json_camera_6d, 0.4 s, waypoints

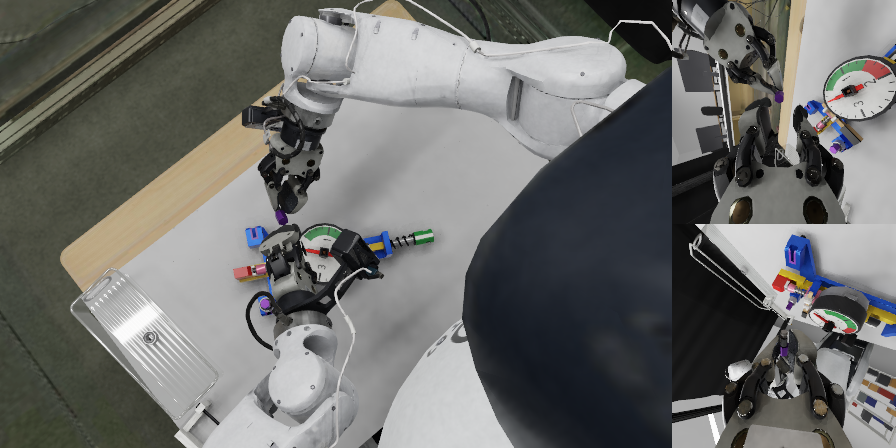R -86 -29 938, -31 80 51, 87 2 49, 10. L -70 25 900, -17 -72 67, 47 54 70, 29. Camera 1082, 0 -18 -98
{"right": {"position": [-0.086, -0.029, 0.938], "rotation": [-0.379, -0.598, 0.707, 0.873, 0.022, 0.487], "gripper": 0.010}, "left": {"position": [-0.070, 0.025, 0.900], "rotation": [0.864, -0.439, -0.247, 0.473, 0.540, 0.696], "gripper": 0.029}}

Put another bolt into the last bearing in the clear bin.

{"right": {"position": [-0.086, -0.029, 0.937], "rotation": [-0.379, -0.596, 0.708, 0.873, 0.023, 0.486], "gripper": 0.000}, "left": {"position": [-0.080, -0.003, 0.920], "rotation": [0.867, -0.431, -0.251, 0.470, 0.540, 0.698], "gripper": 0.028}}
